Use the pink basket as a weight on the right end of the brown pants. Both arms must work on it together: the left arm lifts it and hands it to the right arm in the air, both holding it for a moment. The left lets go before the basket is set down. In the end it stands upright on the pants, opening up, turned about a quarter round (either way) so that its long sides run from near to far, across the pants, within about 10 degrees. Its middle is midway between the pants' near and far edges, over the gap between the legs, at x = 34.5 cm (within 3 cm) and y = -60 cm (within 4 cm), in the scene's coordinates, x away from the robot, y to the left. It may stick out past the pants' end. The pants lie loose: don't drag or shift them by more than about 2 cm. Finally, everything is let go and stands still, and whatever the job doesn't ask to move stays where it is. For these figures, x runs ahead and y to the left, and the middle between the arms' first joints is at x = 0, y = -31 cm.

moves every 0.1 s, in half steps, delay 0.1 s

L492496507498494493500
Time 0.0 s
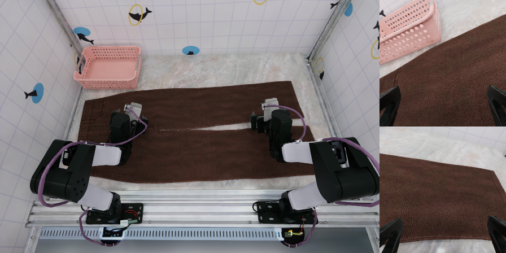C560 R570696380503543590598479507093 L432695380491540591592538492093

L488490513496488485500
L477482525495478474500
L470466537495470464500
L461458543495462459500
L459462539492460457500
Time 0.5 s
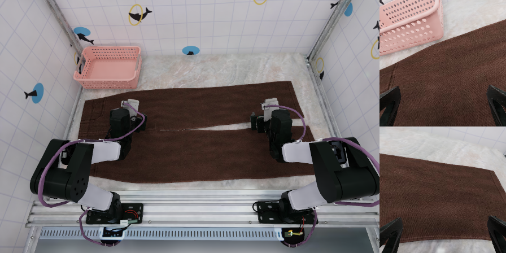C560 R570696380503543590598479507093 L430694383489545589596528498093

L457468535490458456494
L453472530488456456494
L453478530488456456495
L453486527485456457500
L454496526482458457500
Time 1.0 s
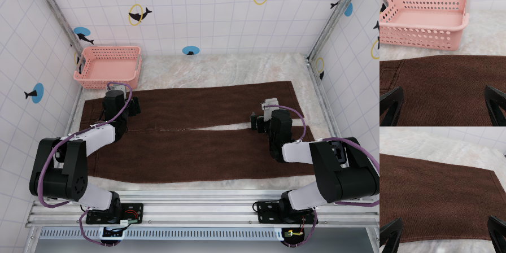C560 R570696380503543590598479507093 L424686392482552584598503520087

L455502524480458456500
L459502525483460455500
L462500524483460455500
L465500524483460455495
L465500524482460454495
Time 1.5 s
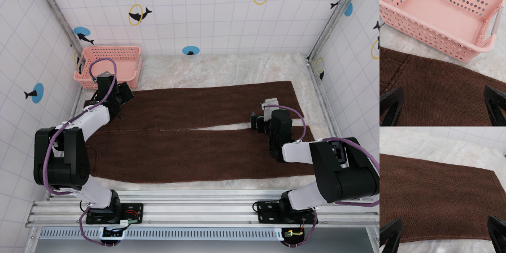C560 R570696380503543590598479507093 L417683399477563574588481543085

L463502523483460453495
L465506521482460454500
L464508518482460454500
L466508519482462454500
L467508518482462454500
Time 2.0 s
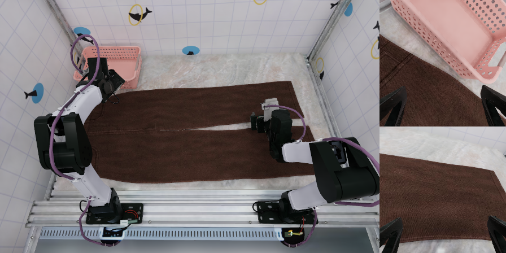C560 R570696380503543590598479507093 L410681407479574564569464563080

L467508518480462453500
L470510517480462453495
L471514516480462453495
L472516511478460452500
L474518508479462455500
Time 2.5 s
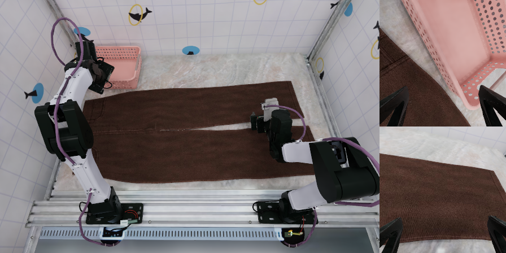C560 R570696380503543590598479507093 L403679415487582556542453578075

L483518500482472464500
L488520493481476469500
L489518492481478471500
L487514498485480474500
L488516493485482479500
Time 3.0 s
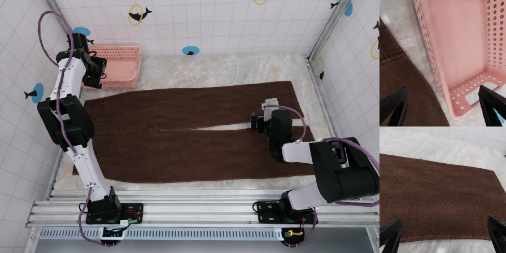C560 R570696380503543590598479507093 L399680419494587550520452586075

L487518490485484479500
L489518494485484479500
L488516496487486480500
L489518492487486483500
L491518488488488486500
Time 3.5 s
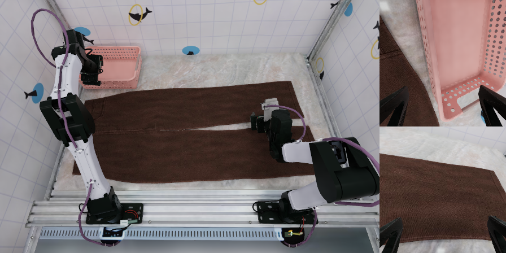C560 R570696380503543590598479507093 L397680421498588547508453588075

L494516488488492489500
L496514489490494493500
L495514486490496493500
L495516486491496496500
L494514488491496496500
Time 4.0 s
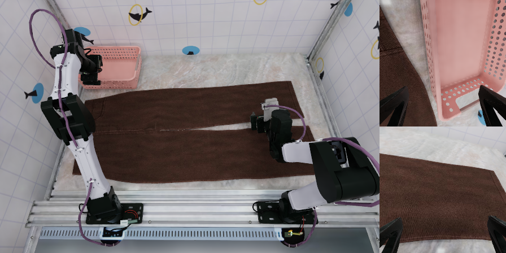C560 R570696380503543590598479507093 L397680421500589545505455589075

L493514490492496497500
L493514490492496497500
L493514490492496497500
L493514490492496497500
L493514490492496497500
L493514490492496497500
L493514490492496497500
